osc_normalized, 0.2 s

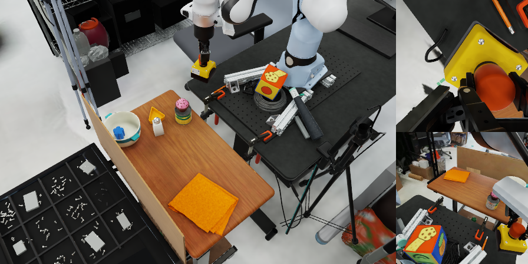R 300 -220 129, 0 0 -100, 51 86 0, 39. Camera 871 544 939, -34 -48 -81, -81 58 0

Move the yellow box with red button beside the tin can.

[0.000, -0.003, 0.000, 0.000, 0.000, 0.000, 1.00]
